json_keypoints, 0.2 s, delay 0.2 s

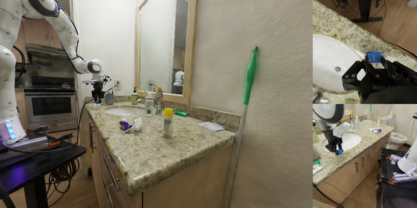R 534 43 53, -7 0 -100, 7 100 0, 51. Camera -183 -800 200, 91 38 -15, 39 -92 3
{"arm": {"points": [542.6, 42.5, 172.8, 531.6, 7.6, 53.2, 536.8, 78.1, 53.0]}}

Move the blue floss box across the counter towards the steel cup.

{"arm": {"points": [543.8, 42.3, 143.9, 534.1, 27.5, 24.2, 536.4, 58.4, 24.2]}}
